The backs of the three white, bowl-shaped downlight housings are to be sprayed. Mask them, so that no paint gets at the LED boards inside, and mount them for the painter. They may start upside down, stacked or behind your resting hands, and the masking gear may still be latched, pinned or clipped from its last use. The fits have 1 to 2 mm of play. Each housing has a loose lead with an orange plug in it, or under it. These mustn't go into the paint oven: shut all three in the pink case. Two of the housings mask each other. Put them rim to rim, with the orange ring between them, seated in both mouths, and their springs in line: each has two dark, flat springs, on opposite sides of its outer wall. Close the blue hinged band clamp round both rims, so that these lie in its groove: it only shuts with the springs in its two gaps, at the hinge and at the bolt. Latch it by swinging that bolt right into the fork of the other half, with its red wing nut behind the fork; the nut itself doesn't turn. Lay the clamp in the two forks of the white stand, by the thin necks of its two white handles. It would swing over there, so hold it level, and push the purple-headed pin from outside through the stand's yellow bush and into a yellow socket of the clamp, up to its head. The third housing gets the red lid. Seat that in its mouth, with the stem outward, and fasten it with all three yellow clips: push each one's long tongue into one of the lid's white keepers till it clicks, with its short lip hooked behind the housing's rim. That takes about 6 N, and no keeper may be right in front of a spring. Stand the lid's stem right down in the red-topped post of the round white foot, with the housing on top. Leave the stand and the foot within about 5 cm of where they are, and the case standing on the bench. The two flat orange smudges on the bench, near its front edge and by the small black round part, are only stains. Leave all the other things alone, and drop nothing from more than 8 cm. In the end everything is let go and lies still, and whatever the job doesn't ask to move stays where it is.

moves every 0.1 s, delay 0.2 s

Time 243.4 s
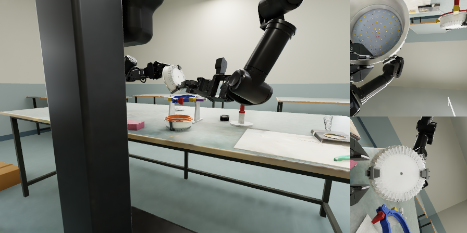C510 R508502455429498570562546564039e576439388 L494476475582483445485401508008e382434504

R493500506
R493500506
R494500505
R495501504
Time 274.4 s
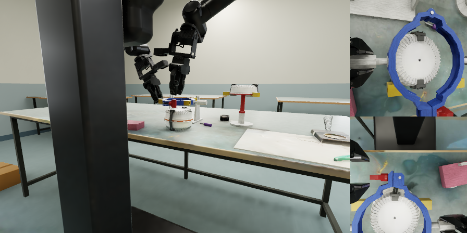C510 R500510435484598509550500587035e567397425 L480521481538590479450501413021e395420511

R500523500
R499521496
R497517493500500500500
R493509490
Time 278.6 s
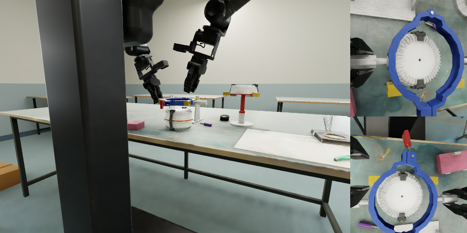C510 R519508443469593518549499587043e581398391 L480521481538590479450501413021e395420511

R518506509502500503500
R519508509501501503500
R516507505500501502500
R513505505501500501500
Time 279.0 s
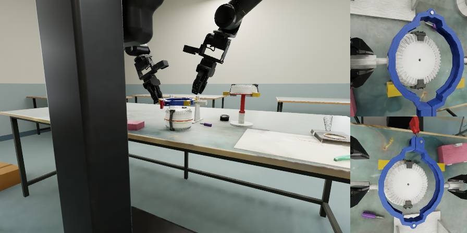C510 R526510446466592520550499587043e582401384 L480521481538590479450501413021e395420511

R510505504
R508504503500501501500
R506504502
R506503501500500502500
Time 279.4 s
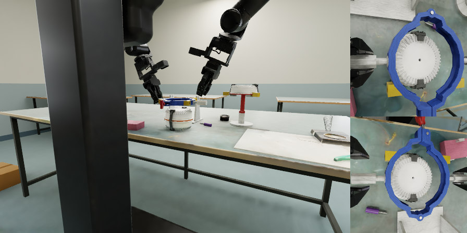C510 R529511448465591521550499587043e582402382 L480521481538590479450501413021e395420511

R505503501
R506503501
R504503502
R503503501
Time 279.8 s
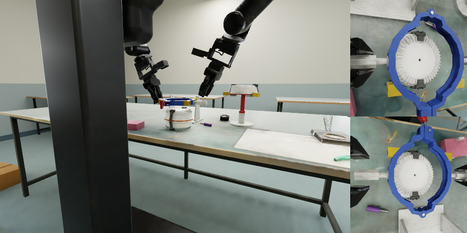C510 R531512449463591522550499587043e582402381 L480521481538590479450501413021e395420511

R501502500
hold
hold
hold
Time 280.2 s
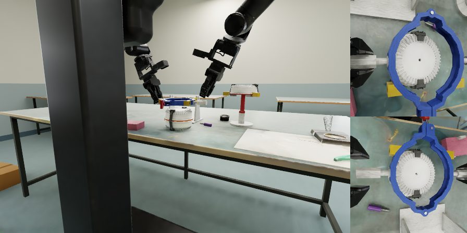C510 R532513449463591521550500587043e582403382 L480521481538590479450501413021e395420511

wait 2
R499502501
R498504501
R496510502501500501500
R495514503
R496512501
R496509501
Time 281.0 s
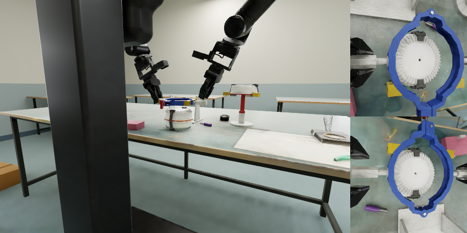C510 R531516450463590522550499587043e582404385 L480521481538590479450501413021e395420511

R497508501
R497508501
R498506501
R498505501
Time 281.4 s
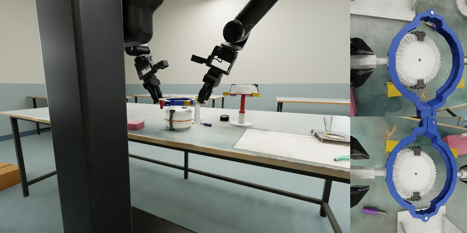C510 R530519451463590522549499587043e582405389 L480521481538590479450501413021e395420511

R498504501
R498504500
R498505501
R499504501
